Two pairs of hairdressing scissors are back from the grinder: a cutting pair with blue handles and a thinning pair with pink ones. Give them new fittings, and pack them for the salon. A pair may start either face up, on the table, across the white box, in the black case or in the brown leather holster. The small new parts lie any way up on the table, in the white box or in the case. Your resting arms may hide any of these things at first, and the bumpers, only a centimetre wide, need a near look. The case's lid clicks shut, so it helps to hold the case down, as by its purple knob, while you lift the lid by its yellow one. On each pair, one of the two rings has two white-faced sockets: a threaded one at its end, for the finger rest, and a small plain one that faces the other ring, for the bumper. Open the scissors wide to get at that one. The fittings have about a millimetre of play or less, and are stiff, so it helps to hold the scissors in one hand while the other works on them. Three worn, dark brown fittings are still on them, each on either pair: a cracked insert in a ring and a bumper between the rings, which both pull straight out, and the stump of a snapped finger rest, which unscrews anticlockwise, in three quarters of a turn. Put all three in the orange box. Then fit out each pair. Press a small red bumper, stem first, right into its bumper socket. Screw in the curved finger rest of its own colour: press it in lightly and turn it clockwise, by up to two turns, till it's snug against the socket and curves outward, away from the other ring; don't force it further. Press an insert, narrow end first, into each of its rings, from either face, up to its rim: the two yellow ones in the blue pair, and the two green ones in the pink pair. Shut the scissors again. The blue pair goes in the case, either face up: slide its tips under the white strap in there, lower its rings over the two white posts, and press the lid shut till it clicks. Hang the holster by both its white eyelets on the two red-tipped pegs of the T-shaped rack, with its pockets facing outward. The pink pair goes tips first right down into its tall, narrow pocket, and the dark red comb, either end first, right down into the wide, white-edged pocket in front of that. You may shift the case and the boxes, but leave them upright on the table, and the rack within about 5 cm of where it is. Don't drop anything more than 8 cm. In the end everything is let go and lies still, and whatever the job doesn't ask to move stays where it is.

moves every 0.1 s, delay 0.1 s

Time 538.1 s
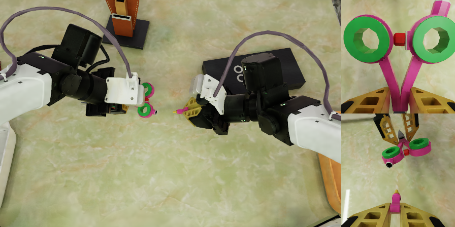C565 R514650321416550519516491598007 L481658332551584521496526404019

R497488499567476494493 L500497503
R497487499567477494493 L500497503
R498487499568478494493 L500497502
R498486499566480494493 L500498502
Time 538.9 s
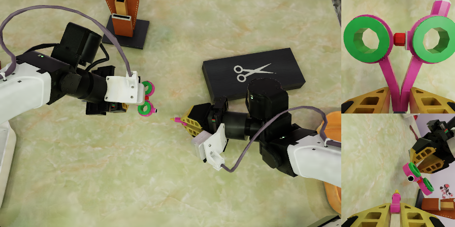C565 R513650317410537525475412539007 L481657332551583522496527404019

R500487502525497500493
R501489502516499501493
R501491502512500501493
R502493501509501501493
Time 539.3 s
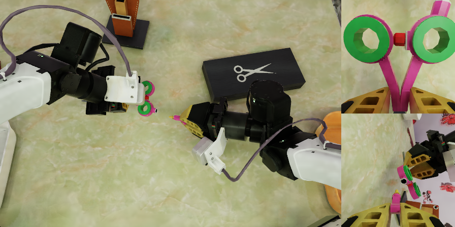C565 R512649317409533527472406521007 L481657332551583522496527404019

R502493501508501501493
R502493501507501501493
R501494502505501501493
R501496502503501501493
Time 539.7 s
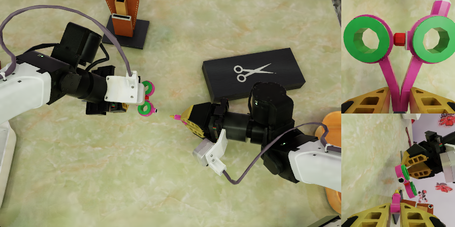C565 R513647317409531529472405514007 L481657332551583522496527404019

hold
hold
hold
hold
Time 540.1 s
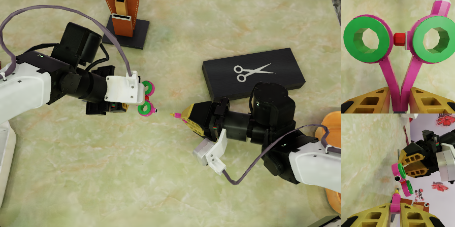C565 R513647318409530530473405513007 L481657332551583522496527404019

hold
R495503503
R490504505498501501493
R487505506
R486506507497501502493
R489503509498501502493
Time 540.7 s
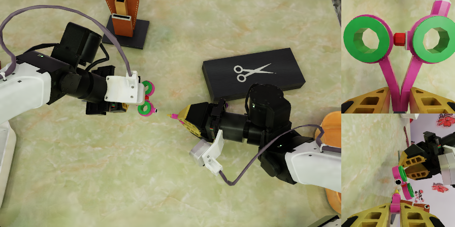C565 R511648317409530529473405513007 L481657332551583522496527404019

R489500510498501503493
R488499511499501503493
R487498511499501503493
R487498510499501503493
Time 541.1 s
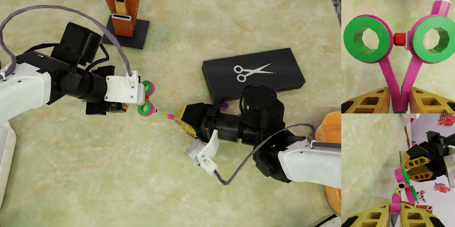C565 R508650318409529529474405514007 L481657332551583522496527404019

R490497509498501502493
R492497508
R494498508
R495499507
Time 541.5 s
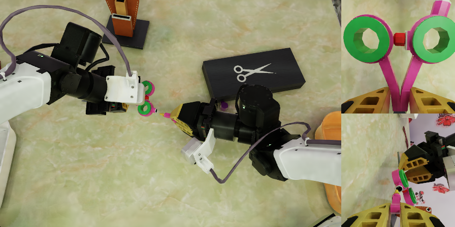C565 R507649319409528529475404513007 L481657332551583522496527404019

R495500506
R496499505
R497500502
hold
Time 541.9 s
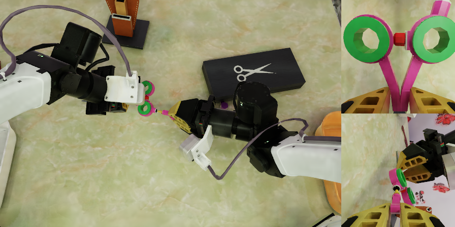C565 R506649320409528529476404515007 L481657332551583522496527404019

hold
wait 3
R498501502
R495502503
R495502503
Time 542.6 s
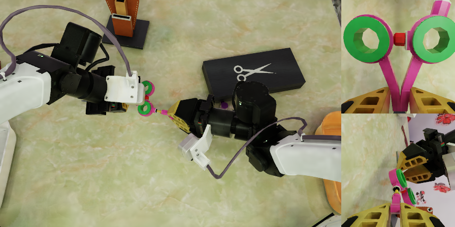C565 R505649321409528529476404516007 L481657333551583522497527404019

R494501502
R494501503
R494501503
R496500502
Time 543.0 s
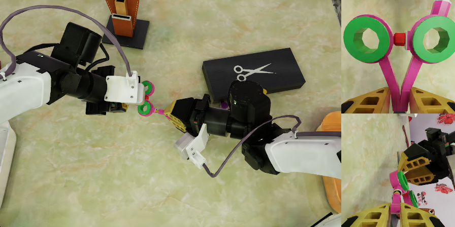C565 R504650321409529529475404516007 L481658333550583522497527404019

R498499501 L502499499
R499498500 L503499498
R499498500 L503499498
R499498500 L503499498
R499498500 L503499498
L503499499
L502499499
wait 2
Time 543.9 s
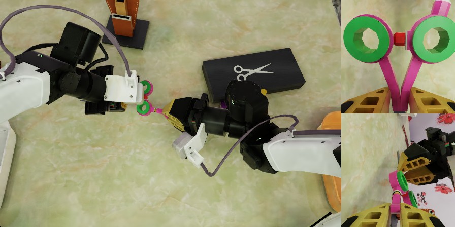C565 R503650322409528529475404516007 L480658333550584522497527404019

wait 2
R500500500
R500501501
R500501501494503503493
R500501501488504505493
R500501500476508510493
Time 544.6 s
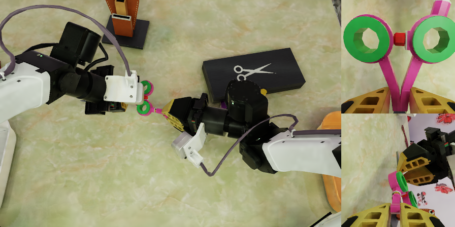C565 R503650322409528529477405518007 L480658333551583522497527404019

R500501500467510513493
R500501499461512516493
R500501499458513517493
R501501499456513517493
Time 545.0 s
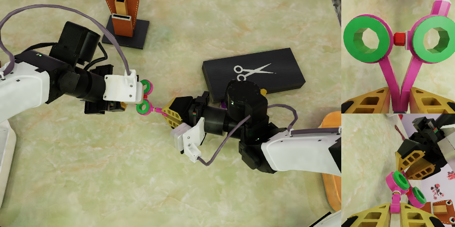C565 R502650322408526530493415552007 L480657333550583523498527404019

R501501498455513518493 L502500498
R501501498455513518493 L502501498
R501501498455514518493 L502501498
R501501497455514518493 L502501498
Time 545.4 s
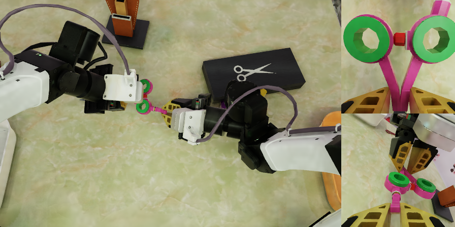C565 R502650322408525531511441580007 L480657333550583523498528404019

R501501497455514518493 L502501498
R501501497456514518493 L502501498
R501501498456514518493 L501501498
R501501498456514518493 L501501498
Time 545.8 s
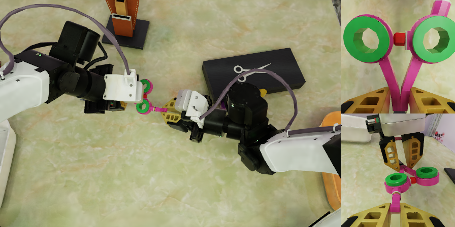C565 R502650322409525532531490595007 L480657333550583523498528404019

R501501498456515518493 L501501498
R501501498456515518493 L501501498
R501501498456515518493 L501500498
R501501498456515517493 L501501498
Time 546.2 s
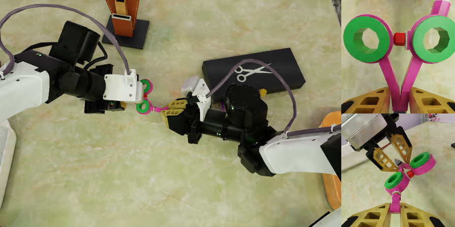C565 R502650322409524534541536584007 L480657333550583523498528404019

R501501498456514517493 L501501498
R502501499456514517493 L501501498
R502501498456515517493 L501500498
R502501498456515517493 L501501498
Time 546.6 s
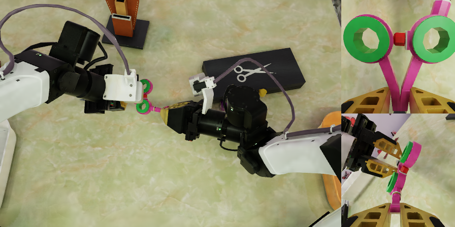C565 R502650322410525535541574553007 L480657333550583523498528404019

R502501498455515517493 L501501498
R502500498455515517493 L501500498
R502500498455515516493 L502500498
R502500498456515516493 L501500498
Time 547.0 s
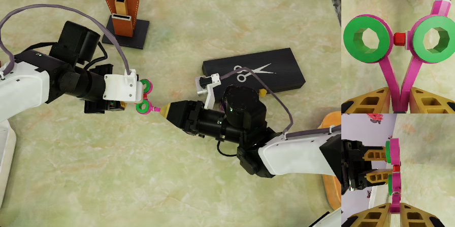C565 R501650322410526535533593516007 L480657334550584523498528404019

R502500498455515516493 L502500498
R502500498455515515493 L502500498
R502500498455515515493 L502500498
R502500498461513513493 L501500498
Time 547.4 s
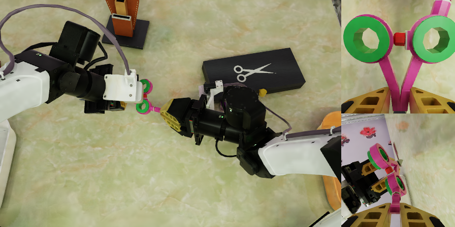C565 R501650322411527536517594471007 L480657334550584523498528404019

R502500499467511511493
R503500498478508506493
R505500498487505503493
R507499497493503500493
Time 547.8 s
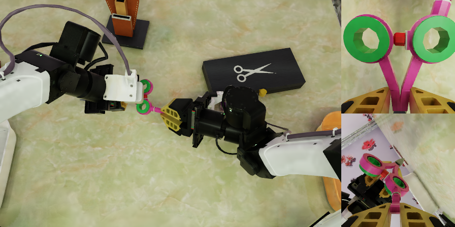C565 R502650322411528536503582443007 L480657333550584523497528404019

R510499496497502499493
R509499496498502498493
R508500496
R506501497 L498501501
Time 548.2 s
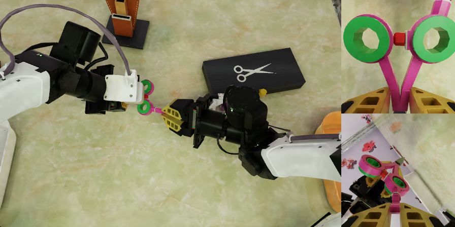C565 R502649321411529535502580440007 L481657333552583522497527404019

R506501498 L498501501
R506501498 L498501501
R506501498 L497501502
R504502499 L496501502
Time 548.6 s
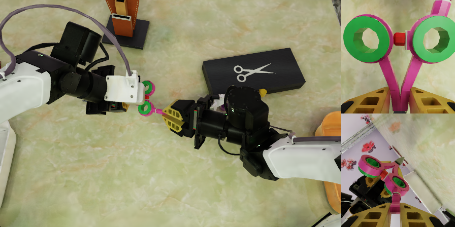C565 R503649321411529535502579439007 L481657332552583521496527404019

R503502500 L495502503501498502490
R503503501 L494502504501497502490
R502503501 L494502504501498502490
R502502501 L494501504501498502490
R502502501 L495501504501498502490
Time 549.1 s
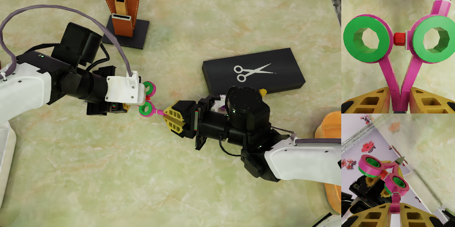C565 R503649320411530535502579439007 L482657332553583521496526404019

R502502501 L495501504501498502490
R502502501 L495501504501498502490
R502502501 L496501503
R501502501 L497501503
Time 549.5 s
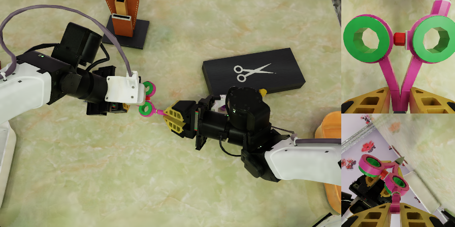C565 R503649320411530536502580440007 L482657332552583521496527404018

R501502501 L497501502
R501502501 L497501502
R501502501 L497501502
L497501502
L497501502
L497501501
L498500501
L498500501
L498500501
L498500501
L498500501
L498500501
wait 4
R501501500500500500533
R501501500500500500533
R499500499500499500524
R493496494501496501500 L508497497499503496490
